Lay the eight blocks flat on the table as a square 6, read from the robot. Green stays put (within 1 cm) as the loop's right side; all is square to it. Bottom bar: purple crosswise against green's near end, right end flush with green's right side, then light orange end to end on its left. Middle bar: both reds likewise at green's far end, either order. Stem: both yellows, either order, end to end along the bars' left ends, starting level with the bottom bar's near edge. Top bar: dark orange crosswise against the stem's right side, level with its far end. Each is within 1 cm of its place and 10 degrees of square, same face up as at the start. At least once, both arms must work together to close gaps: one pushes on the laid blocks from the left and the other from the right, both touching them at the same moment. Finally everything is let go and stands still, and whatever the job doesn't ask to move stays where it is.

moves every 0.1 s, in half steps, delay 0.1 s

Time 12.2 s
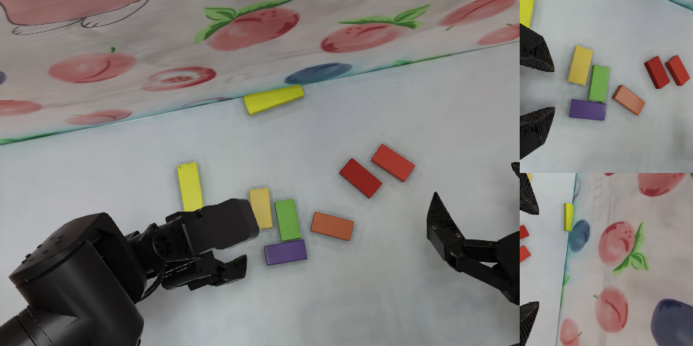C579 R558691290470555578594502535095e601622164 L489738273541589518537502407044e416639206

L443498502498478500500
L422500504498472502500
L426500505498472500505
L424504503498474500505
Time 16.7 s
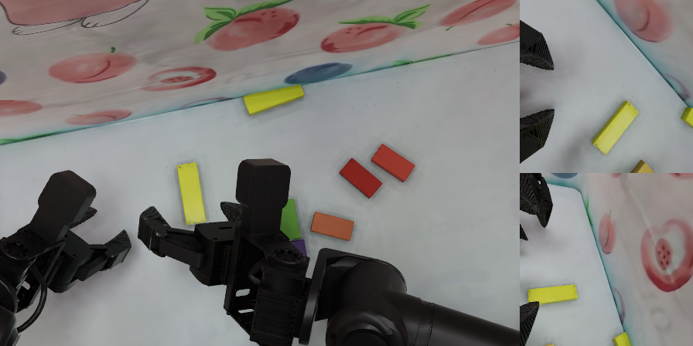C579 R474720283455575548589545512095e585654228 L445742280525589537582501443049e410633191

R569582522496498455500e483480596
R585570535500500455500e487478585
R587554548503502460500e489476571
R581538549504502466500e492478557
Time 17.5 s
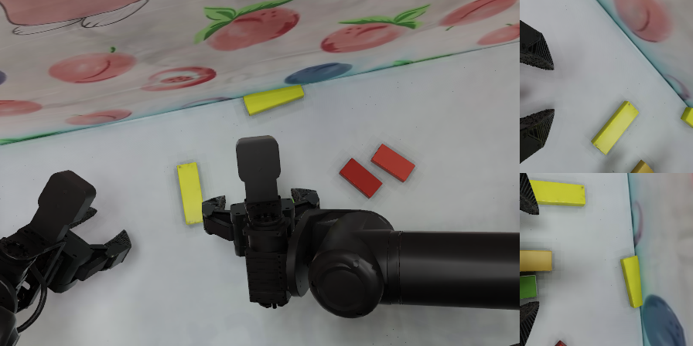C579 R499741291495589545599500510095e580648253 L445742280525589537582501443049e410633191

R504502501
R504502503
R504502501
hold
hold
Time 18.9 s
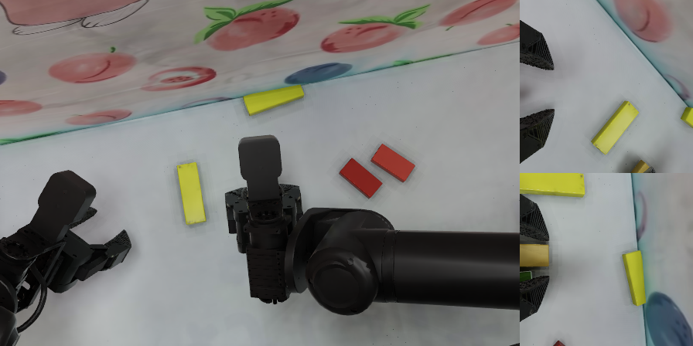C579 R500746292497589545600499509043e578648253 L445742280525589537582501443049e410633191

R499524496
R497516495
R496510497
R494504497500498500460
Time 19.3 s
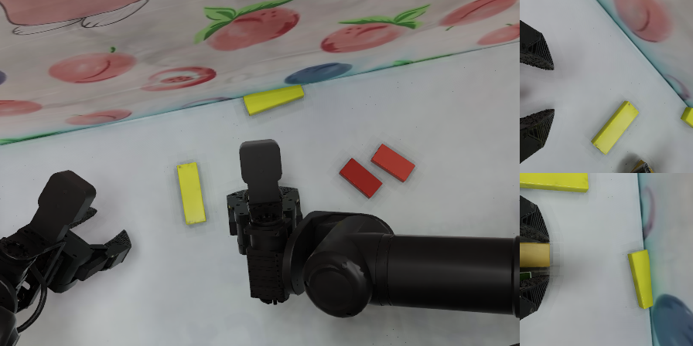C579 R500750292497589545600499509042e576649252 L445742280525589537582501443049e410633191

R496502497500498500460
R496500497500500500468
R496500497500500500471
R496500497500500500471
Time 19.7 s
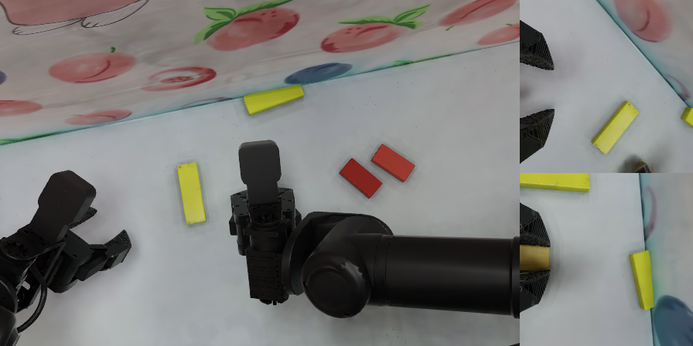C579 R500751292497589545600499510029e576649252 L445742280525589537582501443049e410633191

R496500499500500500471
R496496499
R498494500
R498486500
R500482500
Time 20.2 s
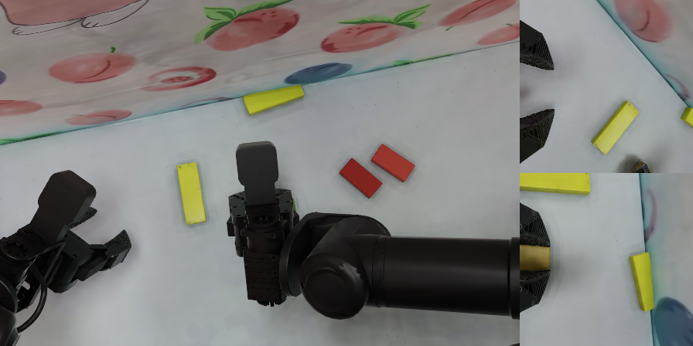C579 R499750292497589545600499510029e576649252 L445742280525589537582501443049e410633191

R499476504
R501472504
R501470504
R499472504
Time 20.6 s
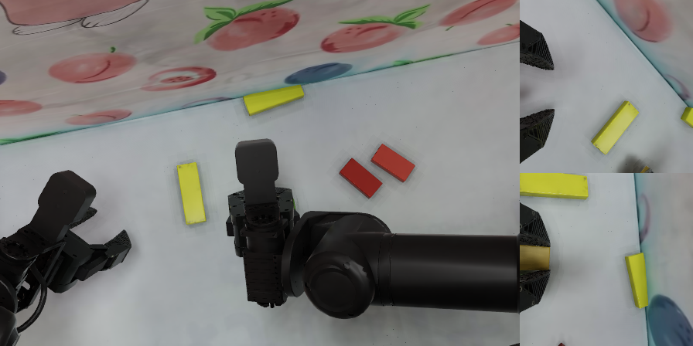C579 R499745291497589545600498510029e578649253 L445742280525589537582501443049e410633191

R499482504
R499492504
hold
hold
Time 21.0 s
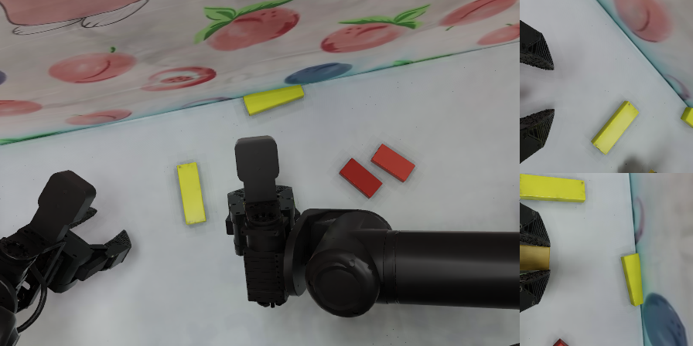C579 R499742292497589545600499510029e580648254 L445742280525589537582501443049e410633191

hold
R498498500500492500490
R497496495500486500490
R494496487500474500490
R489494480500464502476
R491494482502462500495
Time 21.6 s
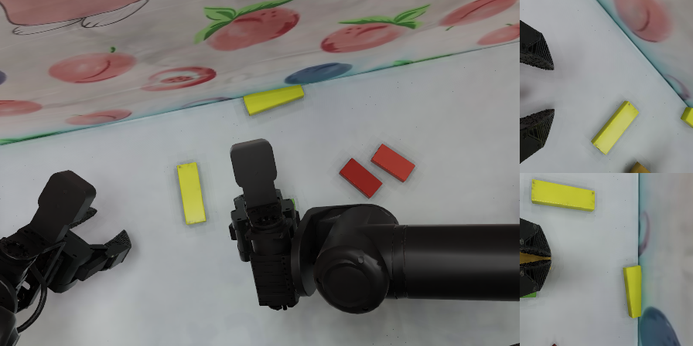C579 R498742289490589544597499524003e582647256 L445742280525589537582501443049e410633191

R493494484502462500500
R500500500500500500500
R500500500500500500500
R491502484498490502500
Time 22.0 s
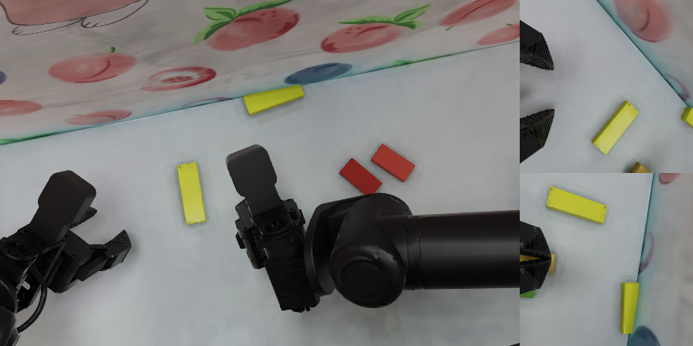C579 R497741288484589542593499537000e585645259 L445742280525589537582501443049e410633191

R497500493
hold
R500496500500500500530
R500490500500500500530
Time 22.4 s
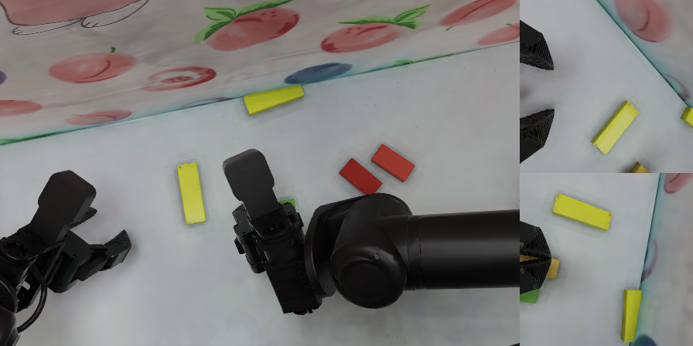C579 R496741286482589541592500540003e585644259 L445742280525589537582501443049e410633191

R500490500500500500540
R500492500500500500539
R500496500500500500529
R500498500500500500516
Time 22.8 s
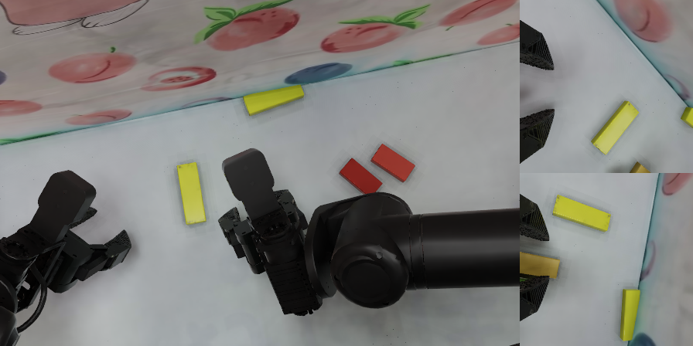C579 R496739286482589541591500540054e586644260 L445742280525589537582501443049e410633191

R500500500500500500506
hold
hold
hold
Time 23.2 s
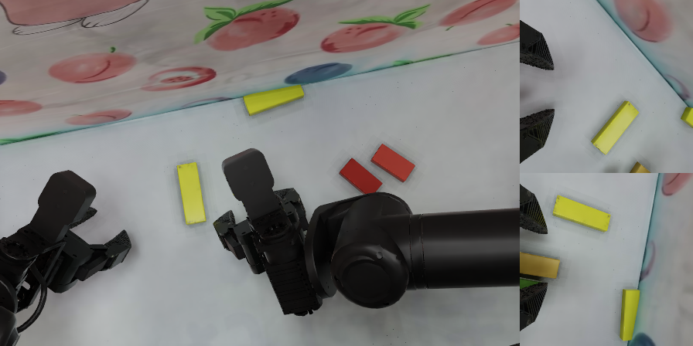C579 R496739286482589541591500540060e586644260 L445742280525589537582501443049e411634191

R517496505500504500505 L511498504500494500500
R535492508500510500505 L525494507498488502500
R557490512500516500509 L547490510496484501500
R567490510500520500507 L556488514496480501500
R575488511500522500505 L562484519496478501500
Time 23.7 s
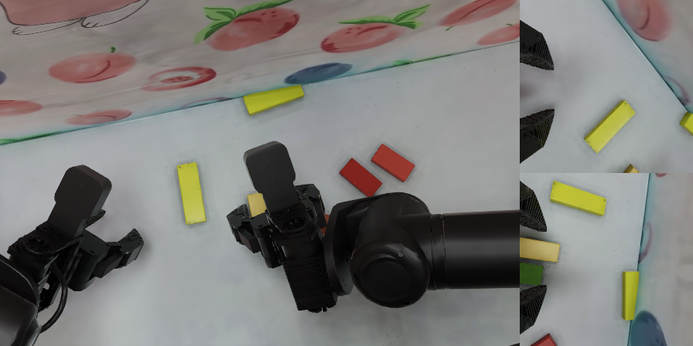C579 R504737288485589543594500533066e592643259 L450741280519591536588501452049e414637191

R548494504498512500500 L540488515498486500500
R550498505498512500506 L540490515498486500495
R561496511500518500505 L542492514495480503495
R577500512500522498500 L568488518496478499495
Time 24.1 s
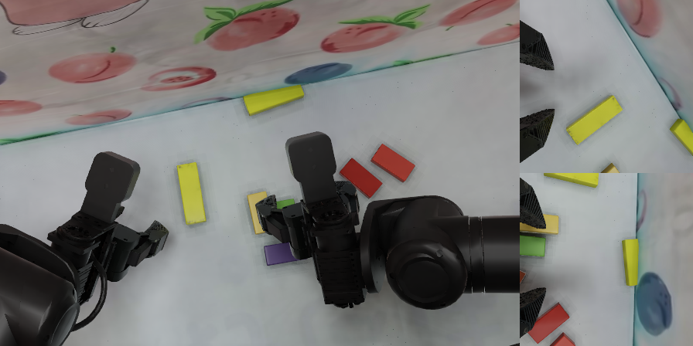C579 R515735291490589544598500522072e600642257 L458740282512593535593502464047e423644193

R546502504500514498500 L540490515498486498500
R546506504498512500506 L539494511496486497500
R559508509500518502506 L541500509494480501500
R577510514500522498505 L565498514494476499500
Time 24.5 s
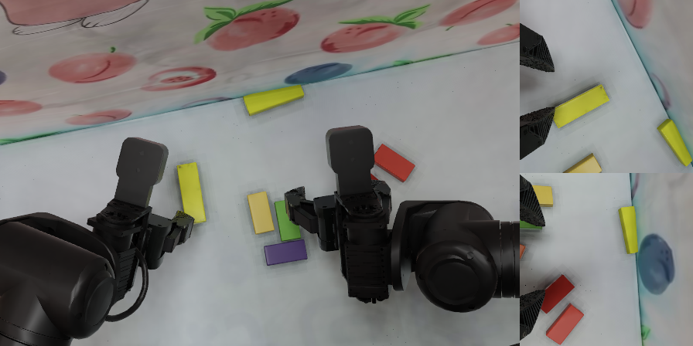C579 R528736294496589546600500508078e607640254 L468738284507594533597501477044e437651195

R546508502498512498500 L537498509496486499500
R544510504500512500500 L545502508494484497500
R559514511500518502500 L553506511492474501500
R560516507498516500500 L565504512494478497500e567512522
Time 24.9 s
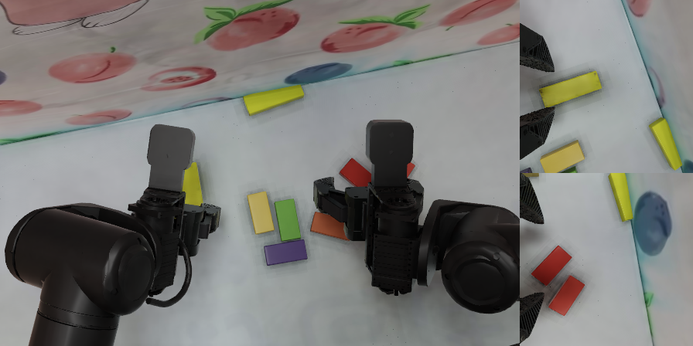C579 R537737295500589546600500498080e611639252 L475739286502595530599502489044e450655198

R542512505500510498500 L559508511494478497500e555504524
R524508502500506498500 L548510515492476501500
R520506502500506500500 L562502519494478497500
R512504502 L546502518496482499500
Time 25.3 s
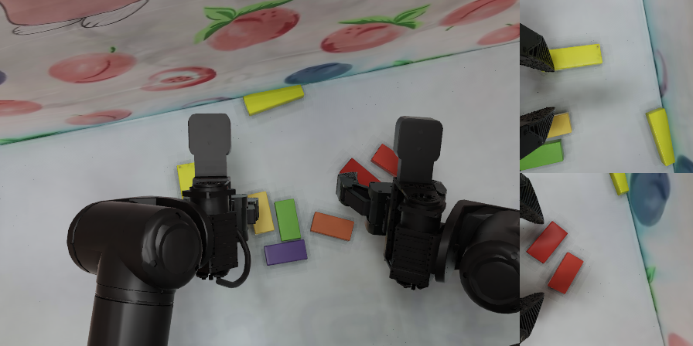C579 R544739297504589545600500491080e614637250 L487741287498597525600500506044e464657202

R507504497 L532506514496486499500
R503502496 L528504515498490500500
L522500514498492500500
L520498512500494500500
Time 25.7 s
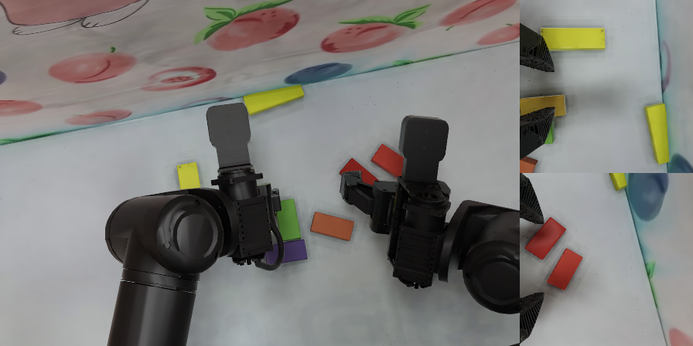C579 R545739297504589545600500490080e615637250 L494742288496598521599500516044e466657206

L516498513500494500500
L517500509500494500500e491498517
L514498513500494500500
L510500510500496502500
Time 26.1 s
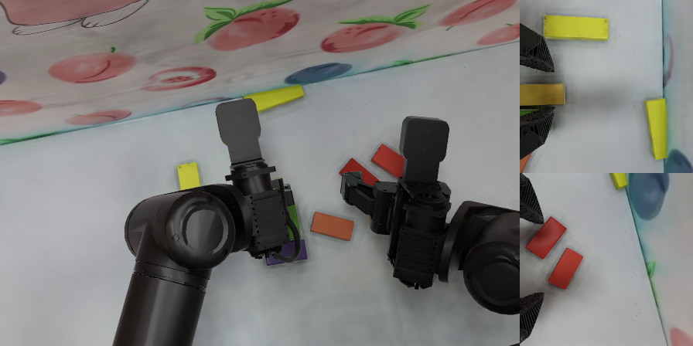C579 R545739296505589545599500490080e615637250 L497743288496598520598500521044e466656208

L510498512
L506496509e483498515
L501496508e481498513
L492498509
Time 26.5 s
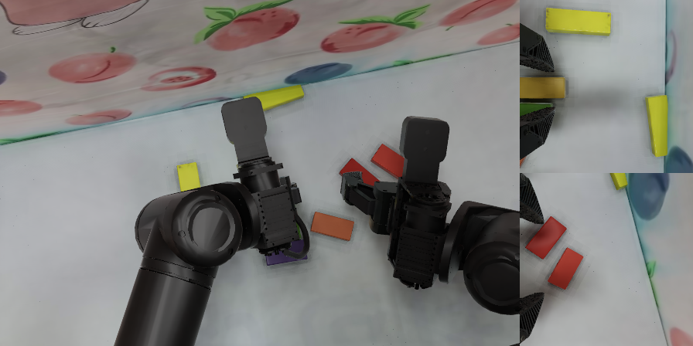C579 R546739296505589545599500490080e615637250 L499743289496598519597500523044e465656209

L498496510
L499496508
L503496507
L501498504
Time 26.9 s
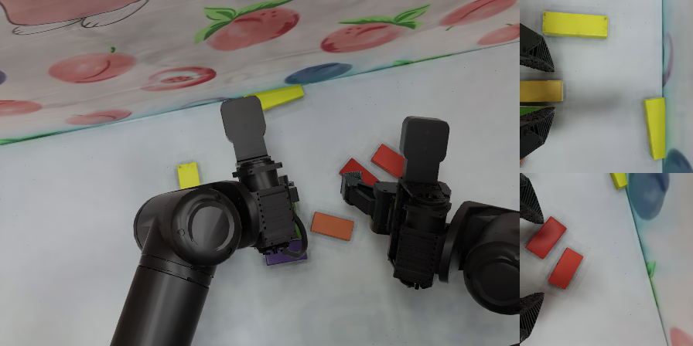C579 R546739296505589545599500490080e615637250 L498743290495598520597501523044e464656210

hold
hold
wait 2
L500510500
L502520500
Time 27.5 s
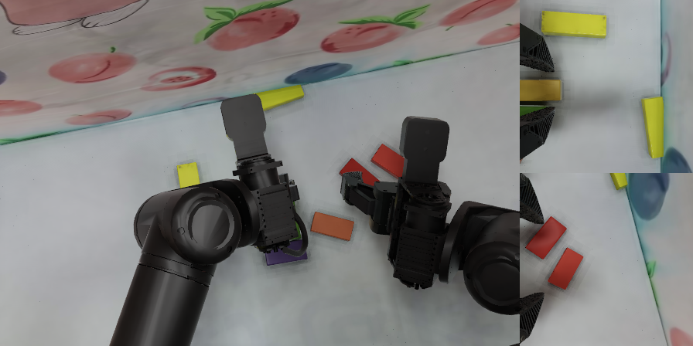C579 R545739296505589545599500490080e615637250 L498744290495598520597500523044e464656211

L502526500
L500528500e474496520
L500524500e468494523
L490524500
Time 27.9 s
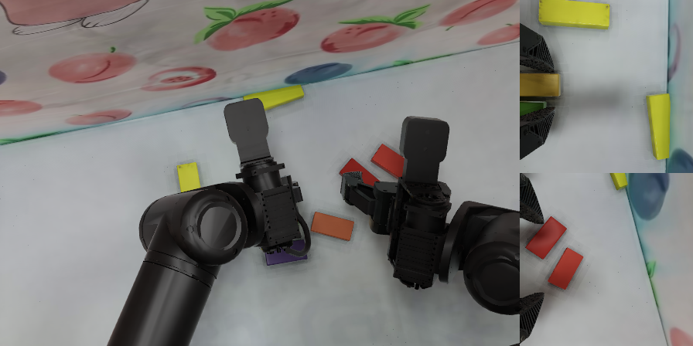C579 R545739296505589545599500490080e615637250 L500748290496598520597499523044e462656212

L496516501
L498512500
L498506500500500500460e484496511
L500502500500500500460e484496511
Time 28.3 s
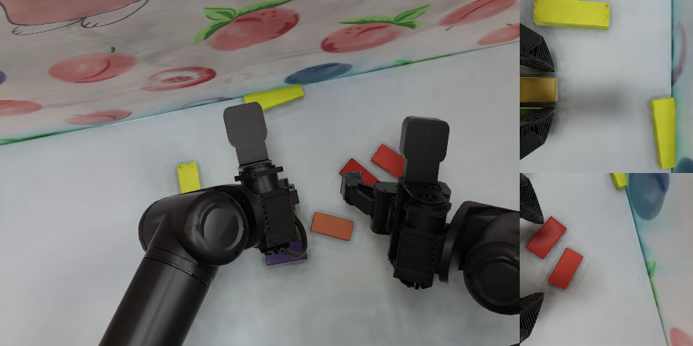C579 R545739296505589545599500490080e615637250 L499751290495598520597500523039e460655214

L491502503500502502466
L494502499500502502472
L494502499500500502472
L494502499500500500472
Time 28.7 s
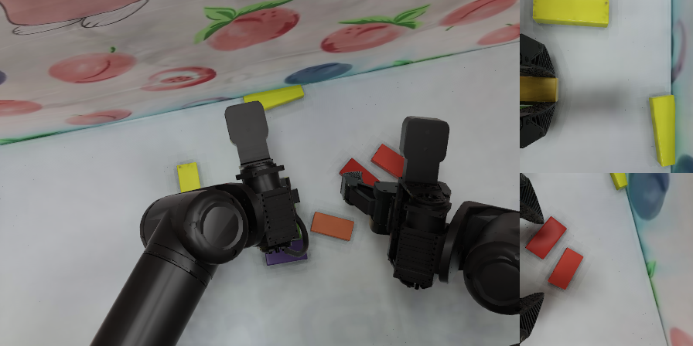C579 R545739296505589545599500490080e615637250 L499751290495598520597500522029e458655216

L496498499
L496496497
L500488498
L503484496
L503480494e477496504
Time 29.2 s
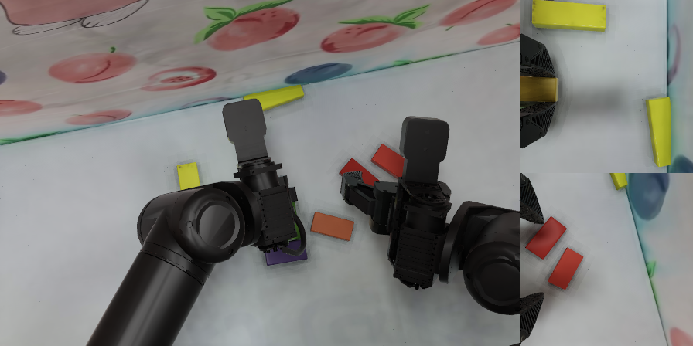C579 R545739296505589545599500490080e615637250 L498749291495598520597500522029e457655216

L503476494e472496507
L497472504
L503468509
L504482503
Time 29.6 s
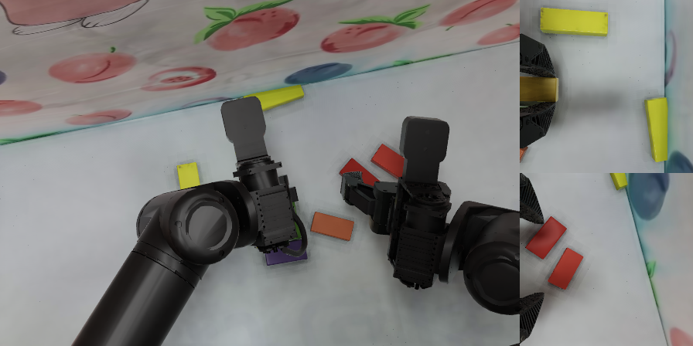C579 R545739296505589545599500490080e615637250 L498745290495598520597500523029e454654216

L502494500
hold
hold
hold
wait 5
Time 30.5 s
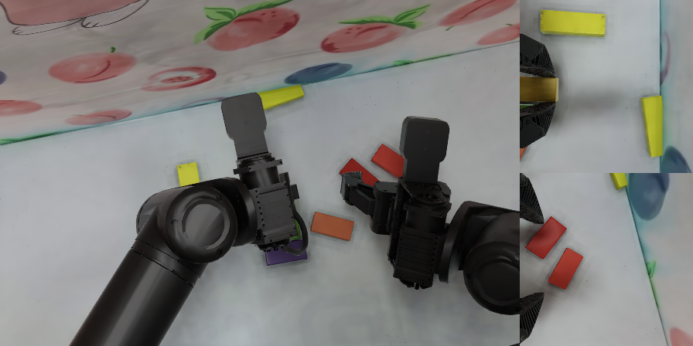C579 R545739296505589545599500490080e615637250 L499743290495598520597500522029e453654216

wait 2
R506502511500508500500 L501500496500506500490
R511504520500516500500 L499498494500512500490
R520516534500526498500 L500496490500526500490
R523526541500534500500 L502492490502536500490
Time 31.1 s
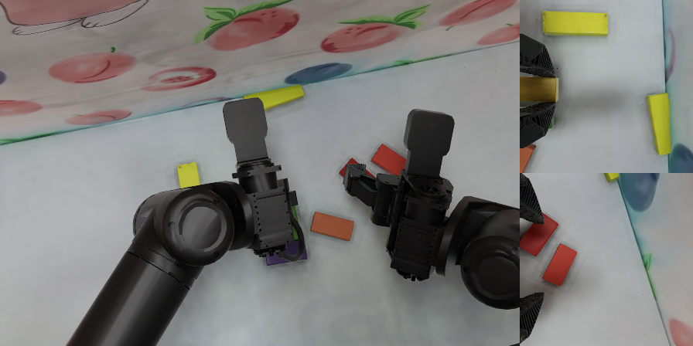C579 R548740300508589545598500482080e614638250 L499743288497598519599500516029e452654216

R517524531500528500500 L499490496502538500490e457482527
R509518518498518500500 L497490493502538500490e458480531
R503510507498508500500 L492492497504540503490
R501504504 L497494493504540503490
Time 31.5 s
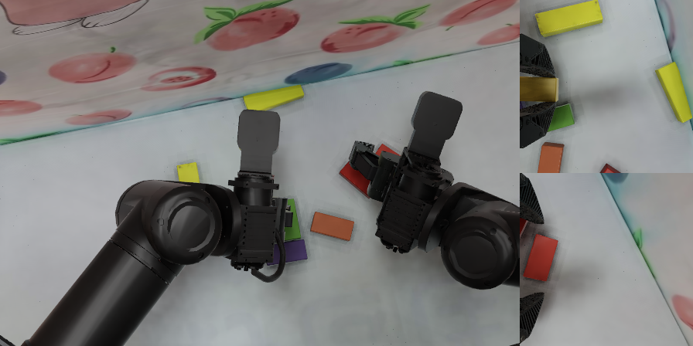C579 R551744305516589543594500466080e609641249 L499743283503598519599500485029e443651220

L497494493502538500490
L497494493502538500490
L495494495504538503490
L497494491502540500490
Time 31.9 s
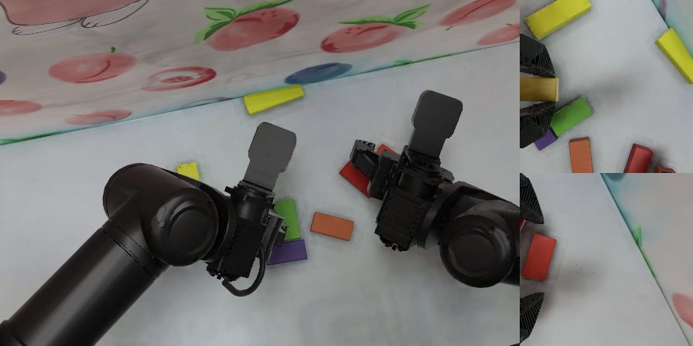C579 R551744305516589543594500466080e609641249 L499743280508598518592499462029e439648223

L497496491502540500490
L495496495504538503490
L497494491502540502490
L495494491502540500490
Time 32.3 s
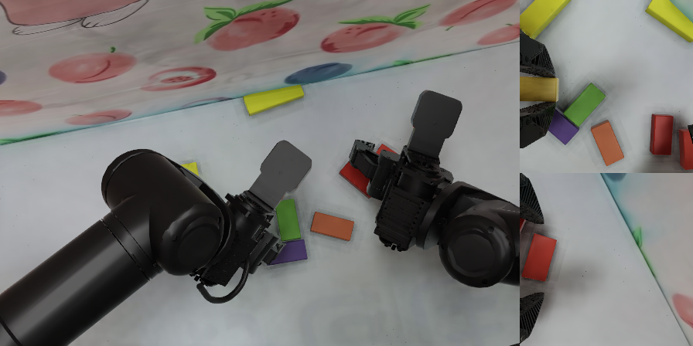C579 R551744305516589543594500466080e608642249 L499743276513598515578499437029e434643228

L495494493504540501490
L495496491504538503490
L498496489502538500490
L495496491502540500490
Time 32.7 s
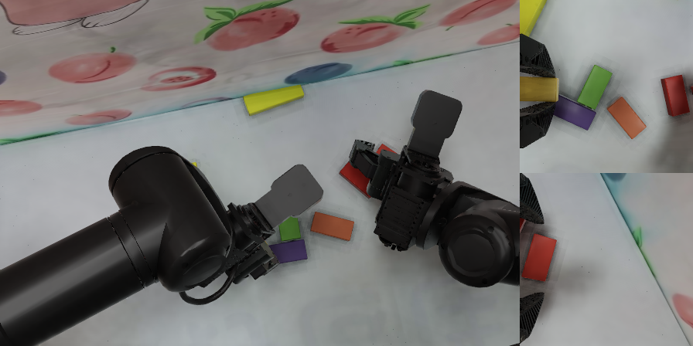C579 R551744305516589543594500466080e608642250 L499742272518598510555499416029e430637235

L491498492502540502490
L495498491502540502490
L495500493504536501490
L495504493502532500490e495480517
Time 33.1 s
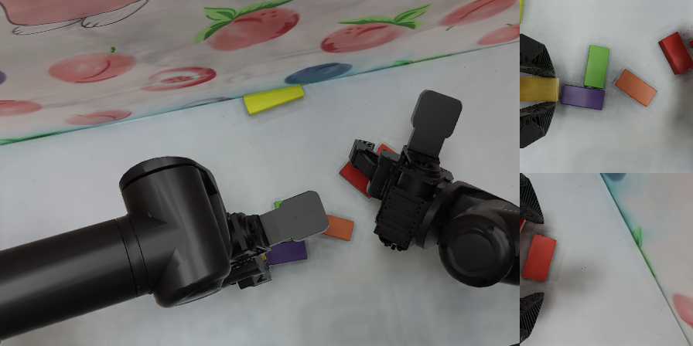C579 R551744305516589543594500466080e608642250 L499743269520598506530500404029e427632240

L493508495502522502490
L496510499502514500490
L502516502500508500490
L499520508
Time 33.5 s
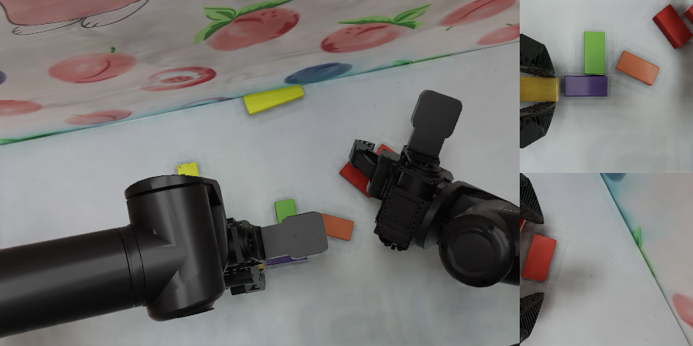C579 R551744305516589543594500466080e608642250 L498745267520598504519500402029e427631241

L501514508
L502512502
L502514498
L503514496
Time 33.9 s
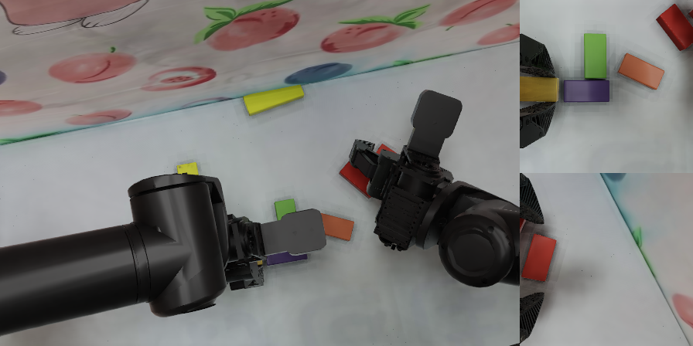C579 R551744305516589543594500466080e608642250 L498748268520598504518501402029e429631242

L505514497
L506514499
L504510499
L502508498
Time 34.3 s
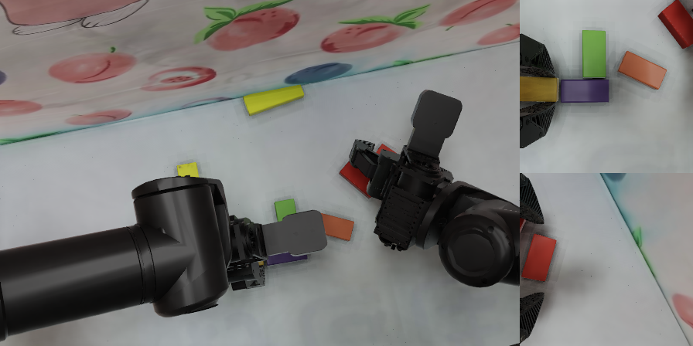C579 R551744305516589543594500466080e608642250 L498750268519598504519501402029e430632242

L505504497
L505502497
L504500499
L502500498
